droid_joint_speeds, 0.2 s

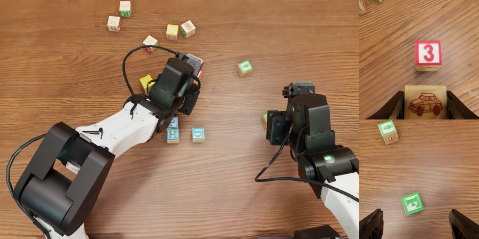R joints 10 62 34 -23 6 8, 297 -217 115, 64 0 -77, 1 -100 1, 61. L joints -33 109 59 1 -5 -4, 399 1 52, 59 -30 -75, -46 -89 0, 30. Camera 33 25 893, 31 -1 -95, -2 -100 0

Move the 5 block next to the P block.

[0.00, 0.00, 0.00, 0.00, 0.00, 0.00, 0.37, 0.00, 0.04, -0.03, 0.08, 0.00, 0.00, 0.82]
